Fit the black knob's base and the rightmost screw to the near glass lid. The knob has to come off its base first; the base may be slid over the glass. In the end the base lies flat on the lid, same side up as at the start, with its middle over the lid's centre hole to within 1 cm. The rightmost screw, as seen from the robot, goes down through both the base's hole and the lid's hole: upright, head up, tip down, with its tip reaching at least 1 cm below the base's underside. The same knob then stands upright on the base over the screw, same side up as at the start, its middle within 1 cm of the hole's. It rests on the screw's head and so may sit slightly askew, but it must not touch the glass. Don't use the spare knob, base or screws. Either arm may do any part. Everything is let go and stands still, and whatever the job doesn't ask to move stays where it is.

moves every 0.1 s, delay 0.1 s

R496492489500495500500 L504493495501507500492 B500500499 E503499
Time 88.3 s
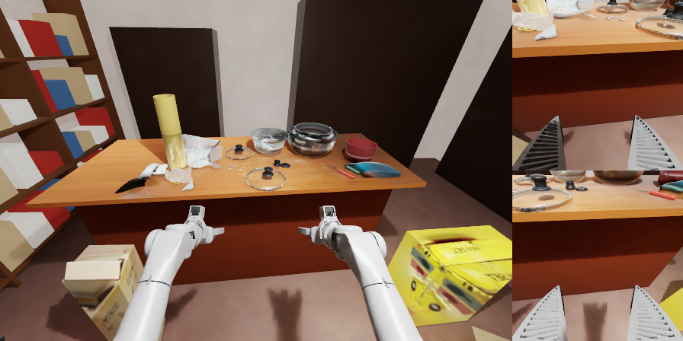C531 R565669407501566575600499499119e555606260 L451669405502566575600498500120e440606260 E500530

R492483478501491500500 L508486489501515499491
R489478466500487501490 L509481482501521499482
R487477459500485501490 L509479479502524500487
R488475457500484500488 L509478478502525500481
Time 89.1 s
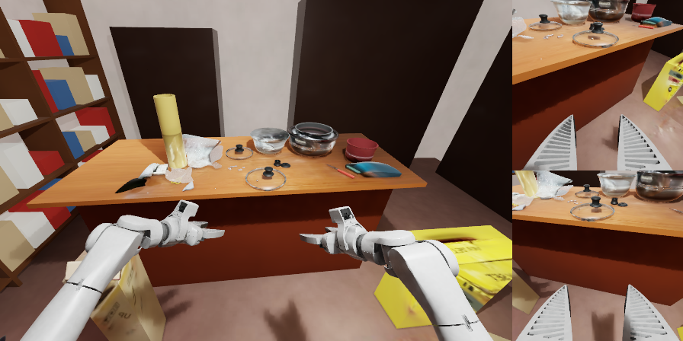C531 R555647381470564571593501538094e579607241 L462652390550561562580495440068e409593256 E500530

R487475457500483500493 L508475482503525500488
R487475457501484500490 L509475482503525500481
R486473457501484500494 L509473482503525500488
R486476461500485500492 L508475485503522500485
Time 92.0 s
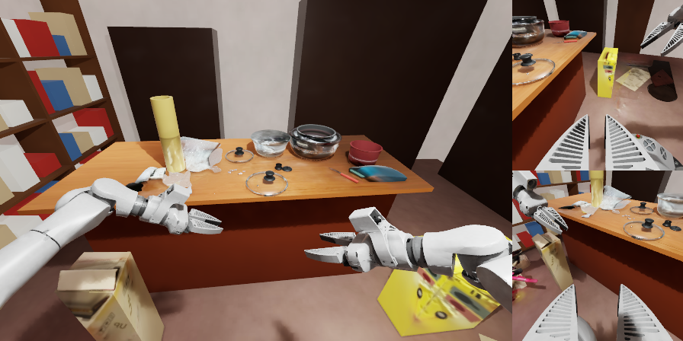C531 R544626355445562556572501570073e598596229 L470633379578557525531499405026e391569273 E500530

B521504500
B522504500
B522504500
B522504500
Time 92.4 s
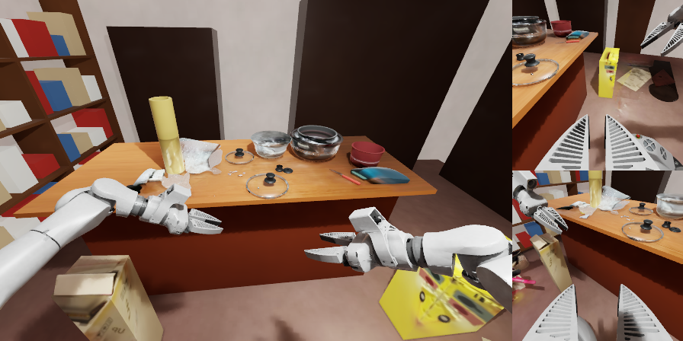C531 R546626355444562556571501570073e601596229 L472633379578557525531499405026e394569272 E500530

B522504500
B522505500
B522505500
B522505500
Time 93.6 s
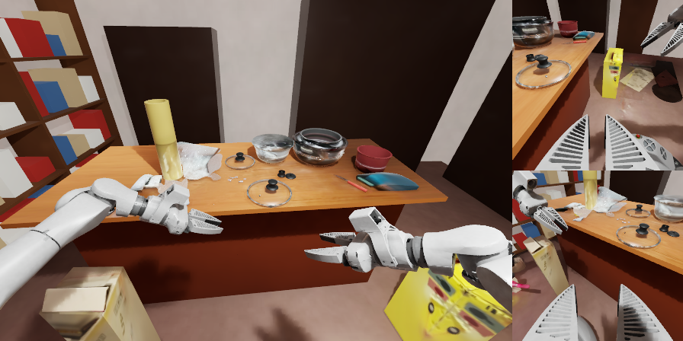C530 R544626354445562556572501570073e597596228 L469633378579557524531499405026e390569273 E500530

B522504500
B522504500
B522504500
B521504500
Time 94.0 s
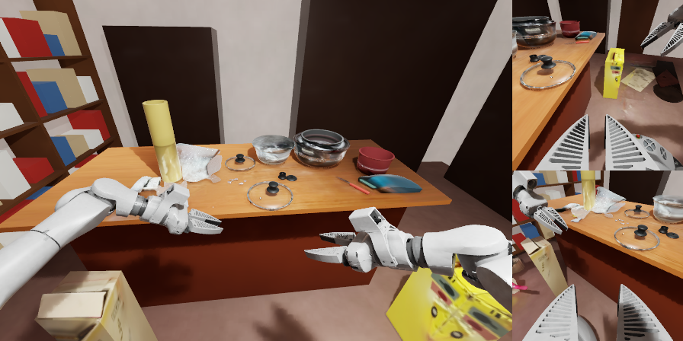C531 R547624353445562556572501570073e601594227 L473631378579557524531499405026e394567272 E500530

B521505500
B521505500
B522505500
B522504500
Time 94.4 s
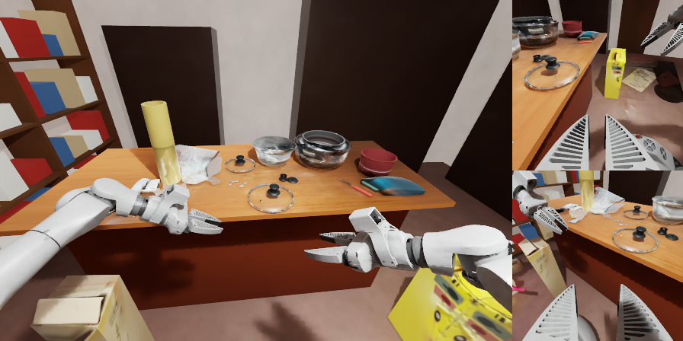C531 R545627357444562555571501571073e600597232 L470634380578557525532499405026e393570273 E500530

B522504500
B522504500
B522504500
B522504500
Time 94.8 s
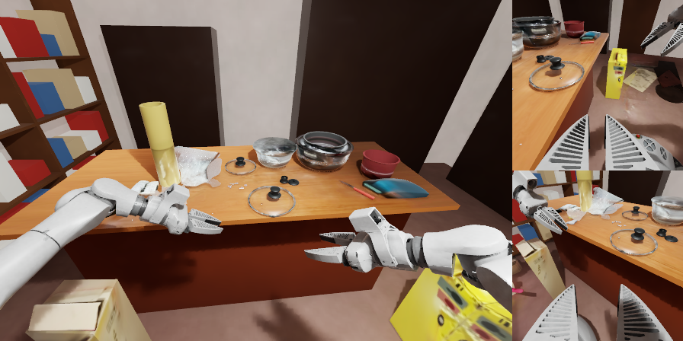C531 R546628356445562556572501570073e600598230 L472635380578557525531499405026e393571274 E500530

B522504500
B522504500
B521504500
B521504500
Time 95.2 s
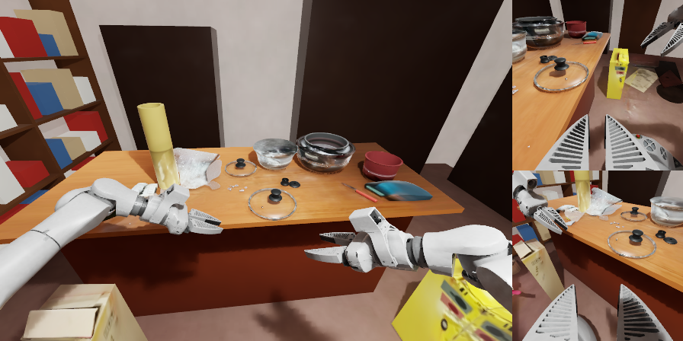C530 R544622357444562555571501571073e599592231 L469629380578557525532499405026e392565273 E500530

B521504500
B521504500
B522504500
B522505500
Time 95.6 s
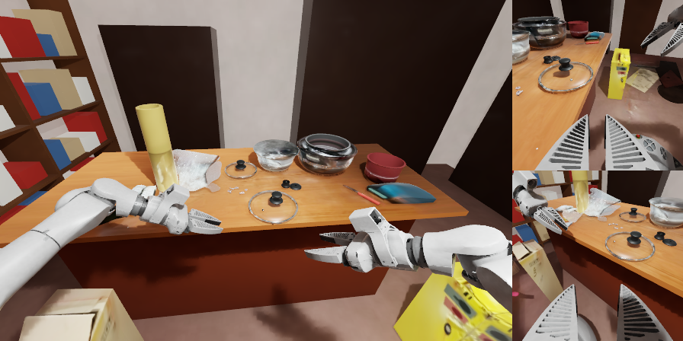C531 R545627356444562556571501570073e599597230 L470634380578557525531499405026e392570274 E500530

B522505500
B522505500
B522504500
B522504500
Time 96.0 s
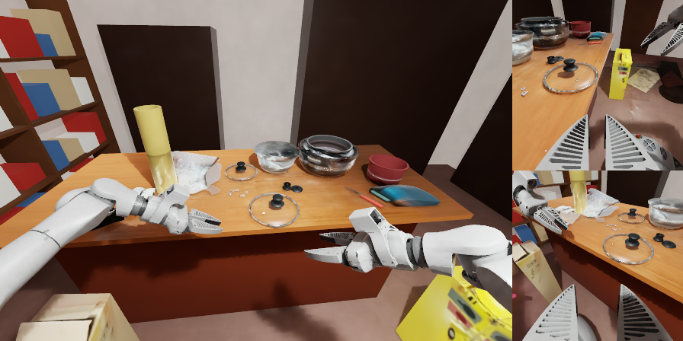C530 R544625355444562556571501570073e599595229 L470632379578557525531499405026e392568272 E500530

B522504500
B522504500
B522504500
B521504500
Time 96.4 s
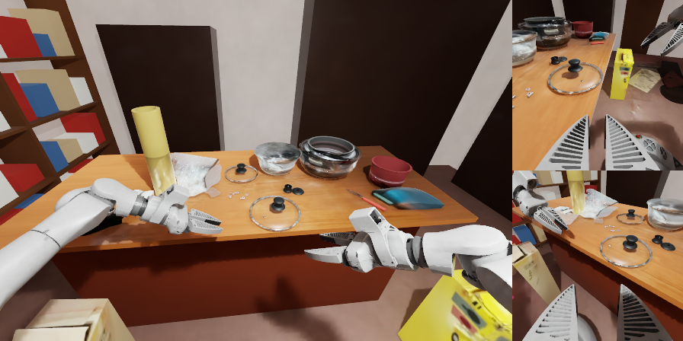C530 R546625354444562555571501571073e601595229 L471632377578557526532499405026e394568270 E500530

B521504500
B521504500
B521504500
B522504500
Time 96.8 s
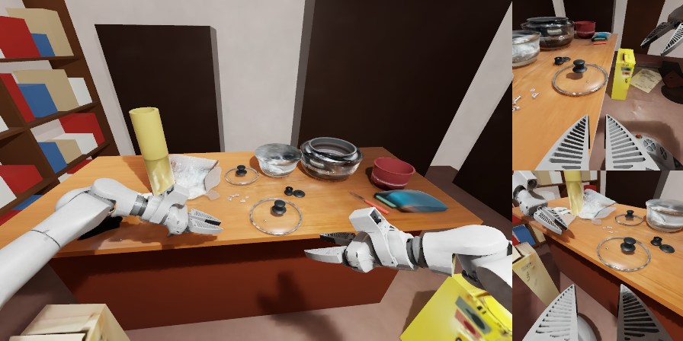C530 R545625356445562557572501569073e597595229 L470632381579557524530499405026e391568275 E500530

B522504500
B522504500
B522505500
B522505500
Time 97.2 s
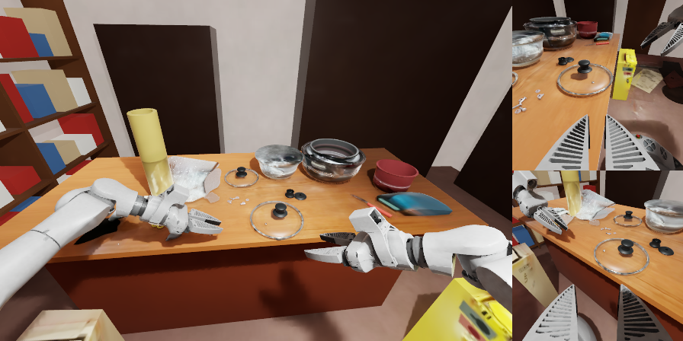C531 R550626356445562556572501570073e603595230 L475633380579557524531499405026e396569274 E500530

B522505500
B522504500
B522504500
B522504500
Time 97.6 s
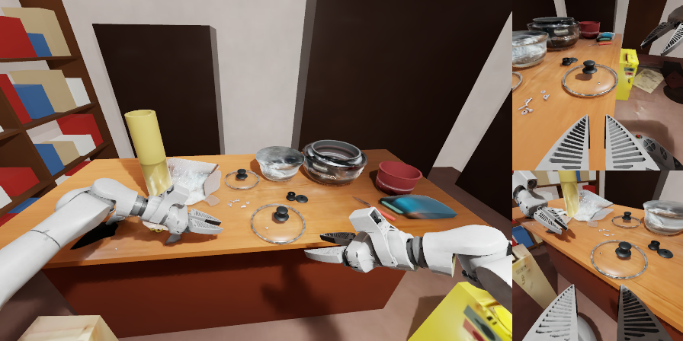C530 R546625355444562556571501571073e600595230 L471632379578557525532499405026e393568272 E500530

B521504500
B521504500
B521504500
B522504500
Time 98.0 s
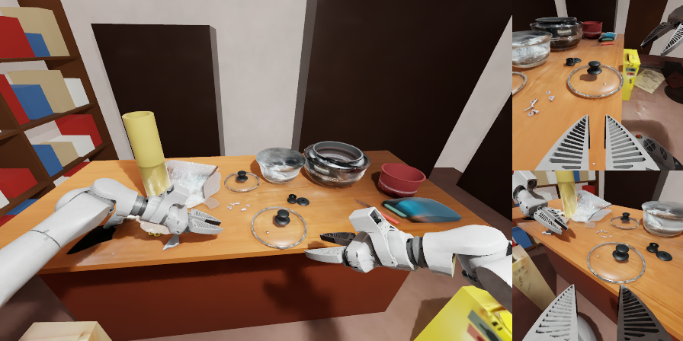C530 R548623357445562556572501570073e601593231 L473630381578557525531499405026e395566275 E500530

B522504500
B522504500
B522504500
B522504500
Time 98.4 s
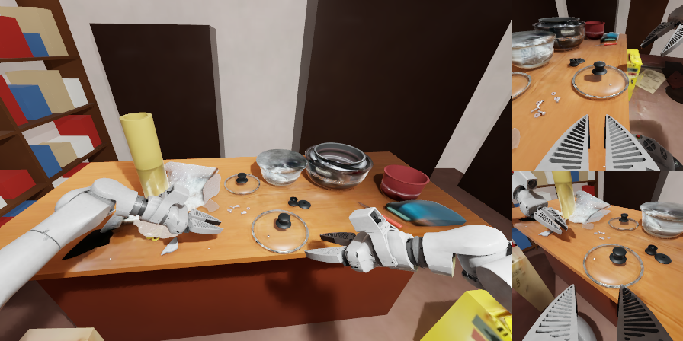C530 R545630358445562556572501570073e598599232 L470637382579557524531499405026e391573276 E500530

B522504500
B522505500
B521505500
B521505500
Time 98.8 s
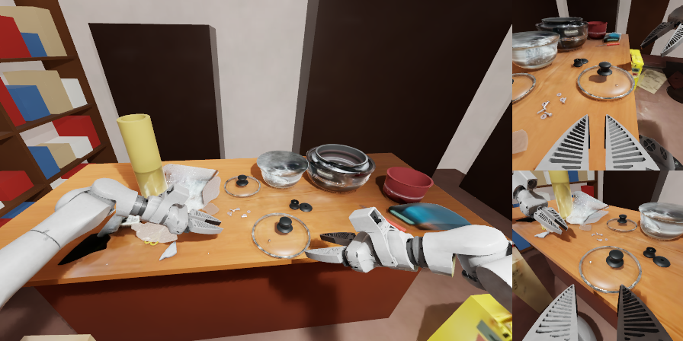C530 R545625357444562555570501571073e601595232 L470632379578557526532499405026e394568272 E500530

B521504500
B522504500
B522504500
B522504500
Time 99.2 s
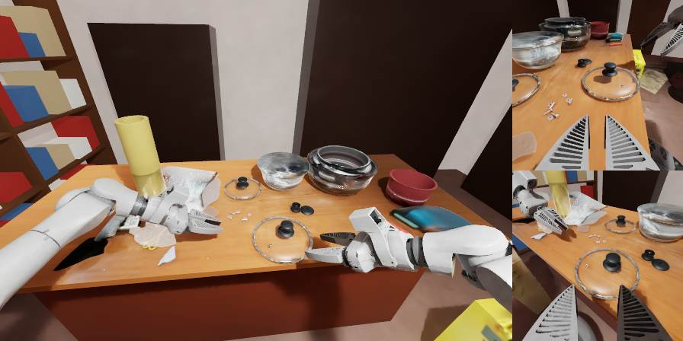C530 R545623357445562556572501570073e599592231 L471630381578557525531499405026e392566275 E500530

B522504500
B522504500
B522504500
B522504500
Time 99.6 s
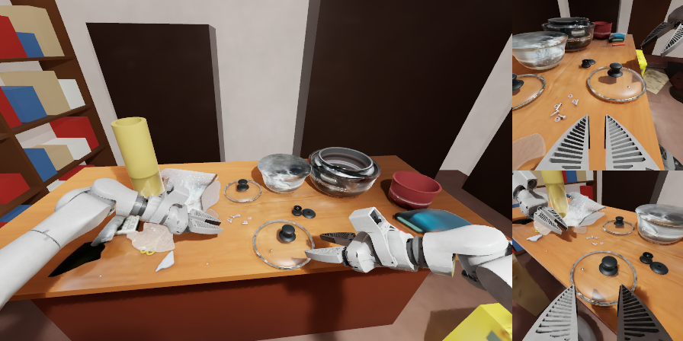C531 R546626356444562556571501571073e601596231 L471633380578557525532499405026e393569273 E500530

B522504500
B521504500
B521504500
B521505500
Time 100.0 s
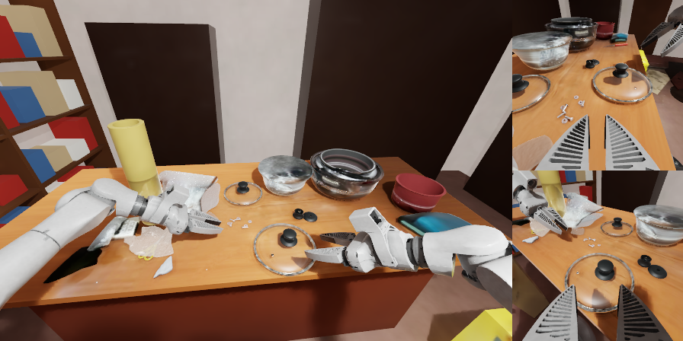C531 R547626354445562556572501569073e600595227 L473633379579557524530499405026e394569273 E500530

B521505500
B522505500
B522504500
B522504500
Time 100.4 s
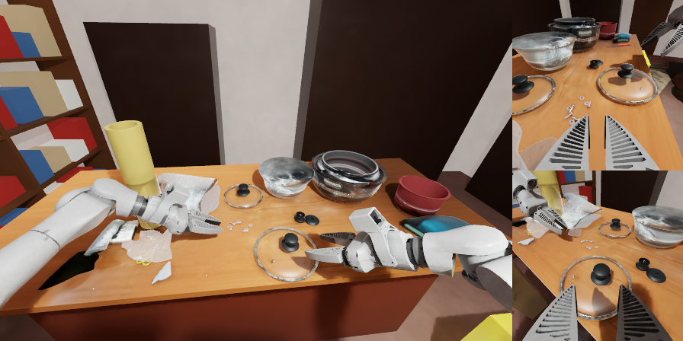C531 R546627354444562556571501570073e600597228 L472634378578557525531499405026e393570272 E500530

B522504500
B522504500
B522504500
B522504500
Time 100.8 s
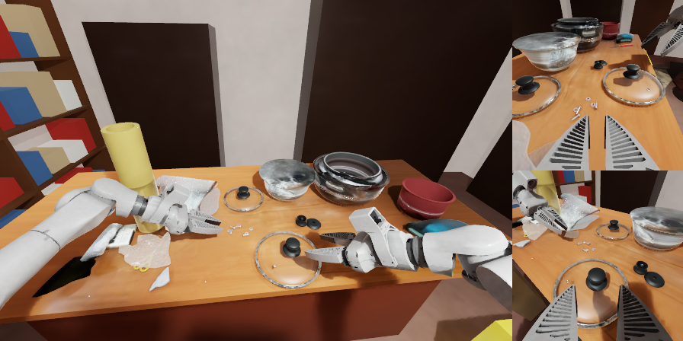C530 R544625356444562556571501570073e599594230 L470632380578557525531499405026e392568273 E500530

B517504500
B512503500
B507503500
hold
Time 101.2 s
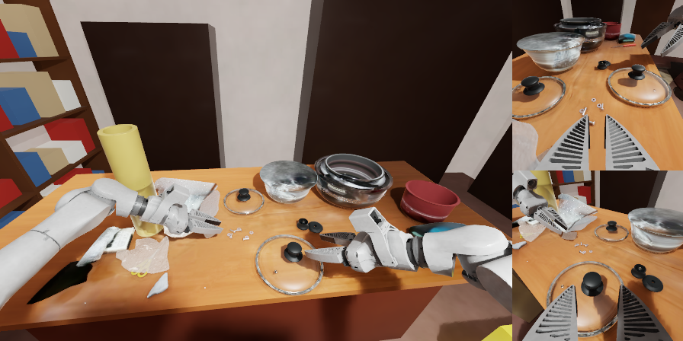C530 R544625357444562556571501570073e598595231 L470632381578557525531499405026e391568275 E500530

hold
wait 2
R495504502 L510506502500502500500
R490508504 L521512503500504500500
R487510507 L531515505501506500495
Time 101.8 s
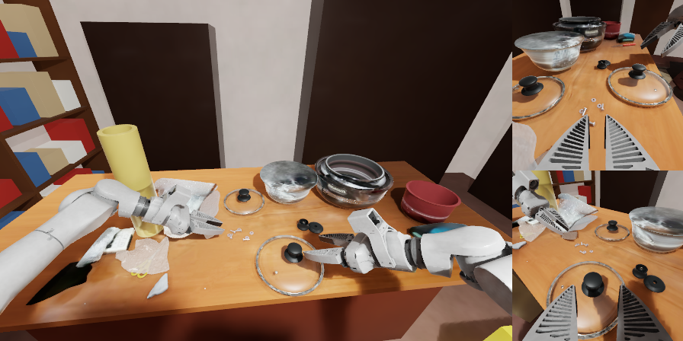C531 R541629354445562556572502569073e595597229 L473637380579557521527498404026e391571278 E500530

R487511510500501499500 L535516506501507499495e515500528
R488510510500501499495 L534514506501507499500e514497529
R491509509501501499495 L526509511502505500500
R494507507 L521506509501504500500
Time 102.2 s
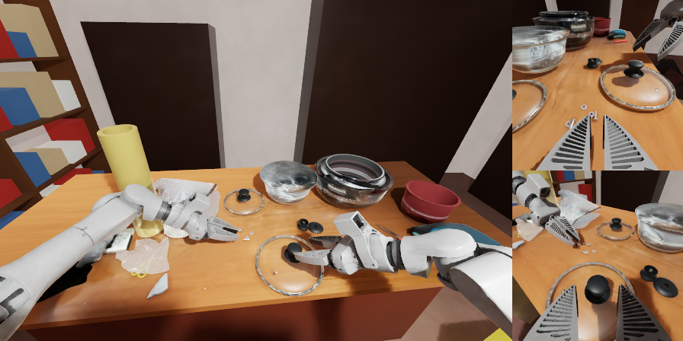C531 R536634357445562556572501569068e593599230 L486644381581557514518499402021e397572286 E500530

R495504506 L516505505500503500500
R498501505 L509502503
R499500504 L505502501e500492508
R500500504 L502502500e498491506
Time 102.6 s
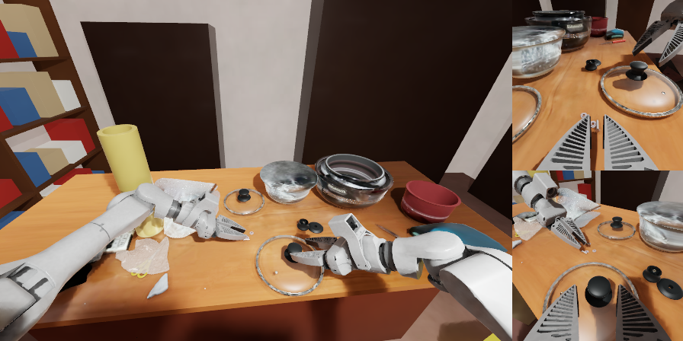C531 R534635358445562556573501569068e592600231 L491646382582556512516498401021e400573290 E500530

R501500503 L497498504
R501499503 L499498503
R501499503
R501499503
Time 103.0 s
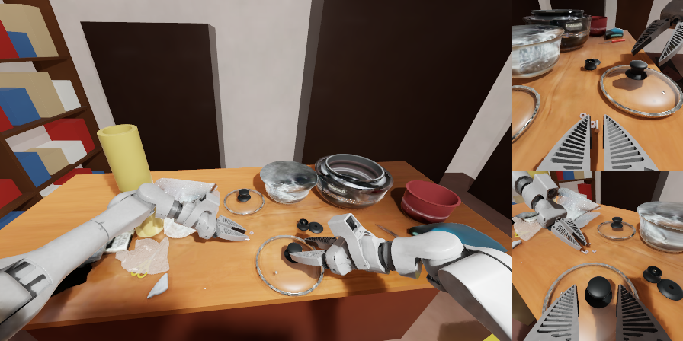C531 R534635358445562556573501569068e592600231 L491646382581557512516499401021e399571291 E500530

hold
hold
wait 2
R499502501 L499502500
R498503502 L499504500500501500500
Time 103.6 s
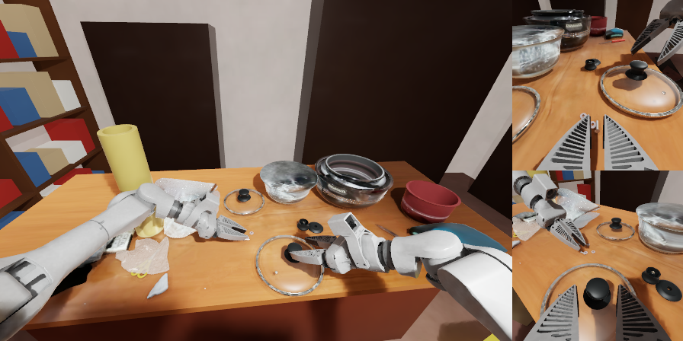C531 R534635359446562557573501569068e591600231 L490646382581557512516499401021e400571292 E500530

R498503503 L499504500
R498502503 L499503499
R498502503 L498503499e498493504
R497502503 L499504498e498492505
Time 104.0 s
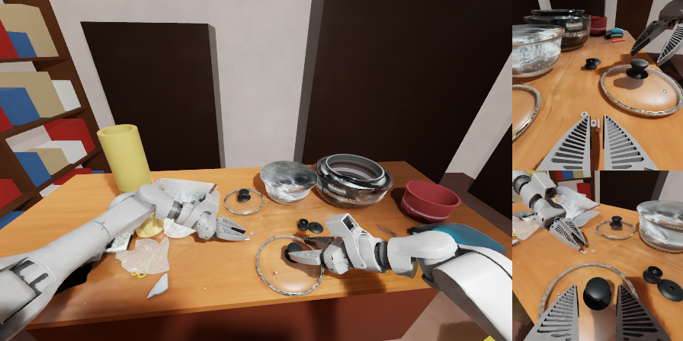C531 R533637360446562557573501569068e591600232 L491648382582556511515498401021e400571292 E500530

R497502504 L495501504
R497501503 L497501502
R497501504 L499502500
R497502504 L500502500
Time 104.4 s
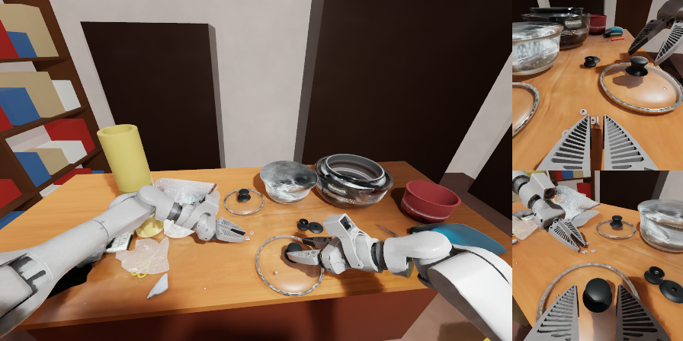C531 R532638361446562557573501569068e590601233 L490649382582557511515499401021e400569294 E500530

R497502504 L500503500
R498501503 L500502500e499494504
R498501503 L500502500e498493504
R497501504 L496499503
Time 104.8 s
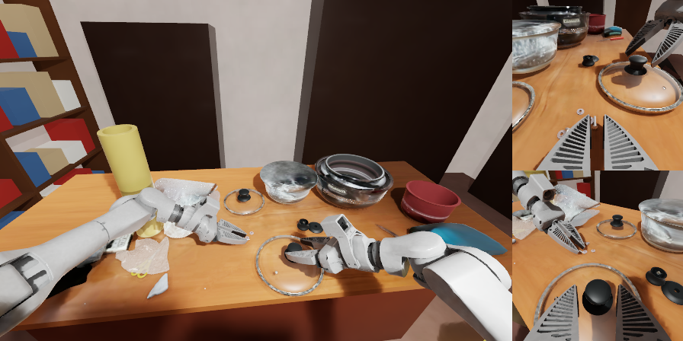C531 R531639362446562557573501569068e590601234 L491650381582557511514498401021e400568294 E500530

R496502504 L498499502
R498501504
R499500502 L500501500
L500502500
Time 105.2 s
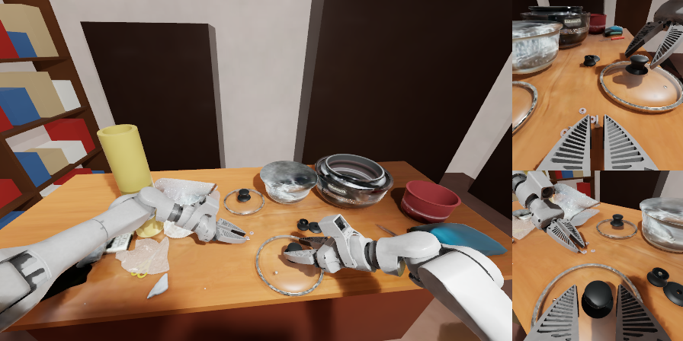C531 R531640363446562557573501568068e589601234 L490650382582557511515499401021e400567295 E500530

hold
L500502500e500495504
L500502500e500494504
L497499503
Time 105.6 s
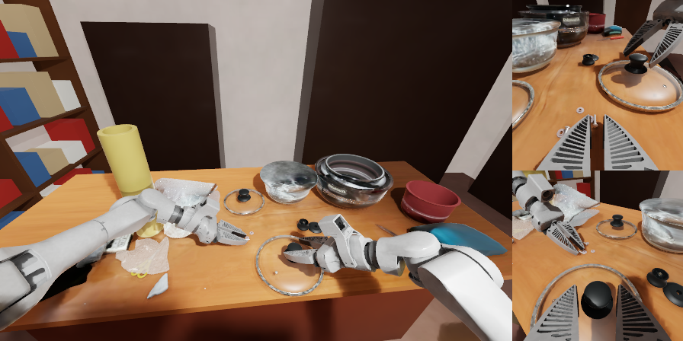C531 R530640363446562557573501569068e589601234 L490651382582557511514498401021e400567295 E500530

L498500502
L499502501
hold
L501501499
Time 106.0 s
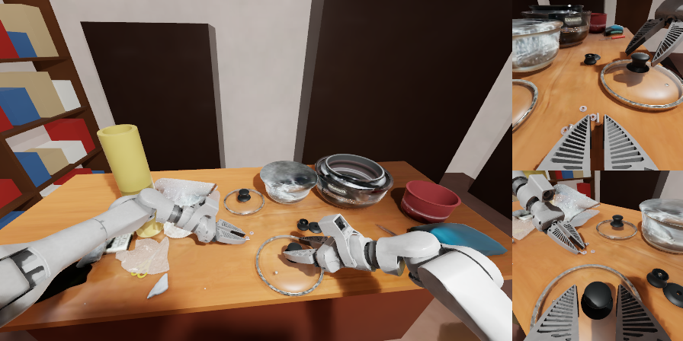C531 R530640363446562557573501569068e589601234 L490651382581557512515499401021e400566296 E500530

L501502499
L501502499
L500502499
L500503499
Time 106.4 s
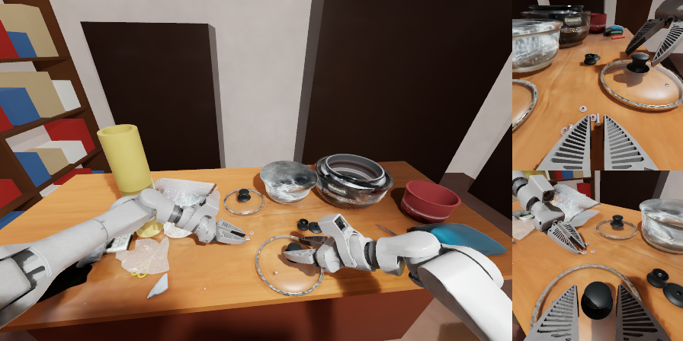C531 R530640363446562557573501569068e589601234 L490651382582557512515499401021e400566296 E500530

L500503499e500496504
L500500500
L500500500
hold
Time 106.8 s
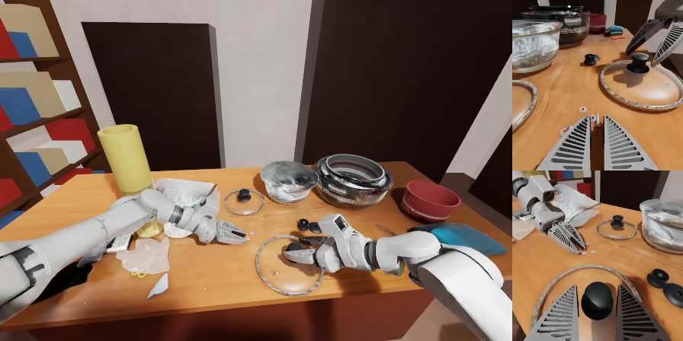C531 R530640363446562557573501569068e589601234 L490651383582556512515499401021e400565297 E500530

hold
L499503499
L499503499
L500503499
L500502499
hold
L500502500
L500502499
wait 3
R500500500500500500495 L500502499500500499495
R500500500500500500495 L500502499500500499495
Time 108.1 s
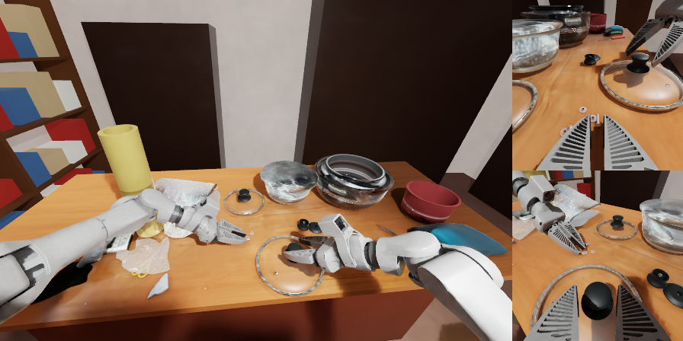C531 R530640363446562557573501569065e589601234 L491651382582556511514499401019e400565297 E500530

R500500500500500500494 L500502500500500500494
R500500500500500500494 L499501501500499500494
R500500500500500500494 L499501501500499500495
R500500500500500500494 L499502501
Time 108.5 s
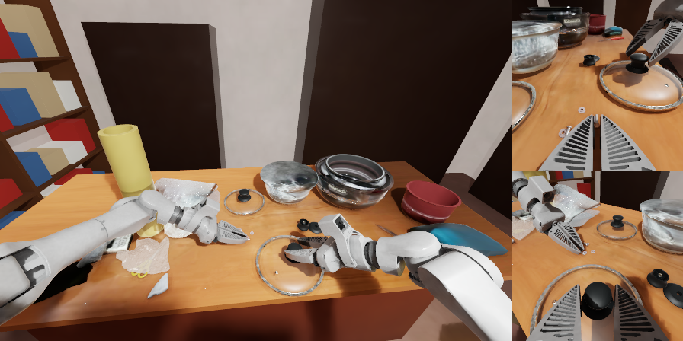C531 R530640363446562557573501569056e589601234 L491651382582556511514499401009e400565297 E500530

R500500500500500500494 L499502501
R500500500500500500494 L498501502
R500500500500500500494 L498501502
R500500501500500500494 L499501501
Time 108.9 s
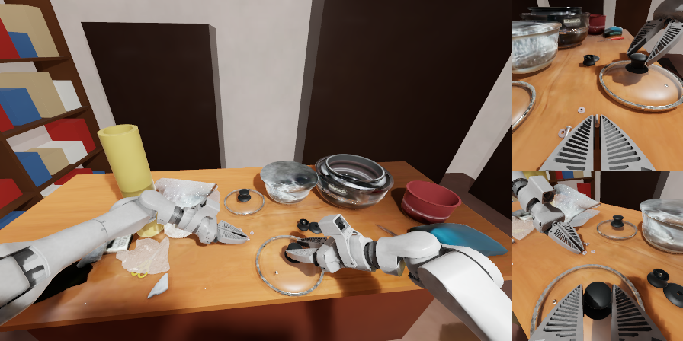C531 R530640363446562557573501569046e589601234 L491651382582556511514499401009e400566296 E500530

R500500501500500500494 L499501501
R500500500500500500495 L498502501
R500500500500500500495 L498502502
R500500501500500500507 L499501502
